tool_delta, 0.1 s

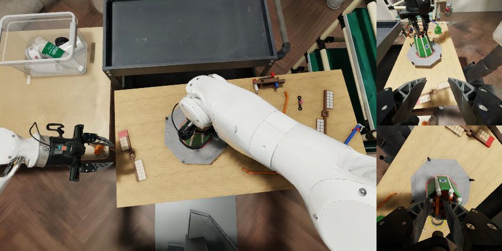R 41 683 166, 0 100 1, -69 0 72, 22. L -233 637 71, 70 71 1, 2 0 -100, 45. Camera 861, 0 97 24, 100 0 0

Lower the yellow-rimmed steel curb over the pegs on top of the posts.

R501499497500500500501 L500500500500500500501
